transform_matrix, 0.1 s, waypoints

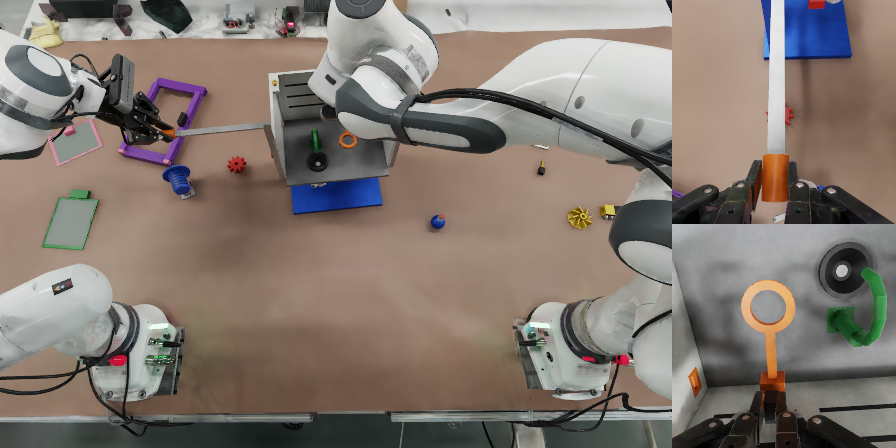R 493 3 271, 28 3 -96, -8 100 1, 12. L 455 443 214, 7 -48 -87, -99 -12 -1, 22. Camera -51 23 935, 35 0 -94, 0 -100 -1
right matrix: -0.957 -0.082 0.277 0.493 -0.076 0.997 0.030 0.003 -0.278 0.007 -0.960 0.271; gripper: 0.012
left matrix: 0.101 -0.992 0.071 0.455 -0.868 -0.122 -0.481 0.443 0.486 -0.013 -0.874 0.214; gripper: 0.022

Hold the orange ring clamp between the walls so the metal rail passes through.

right matrix: -0.958 -0.105 0.268 0.505 -0.102 0.994 0.025 0.007 -0.269 -0.003 -0.963 0.247; gripper: 0.000
left matrix: 0.105 -0.993 0.061 0.455 -0.871 -0.122 -0.476 0.443 0.480 -0.003 -0.877 0.214; gripper: 0.000
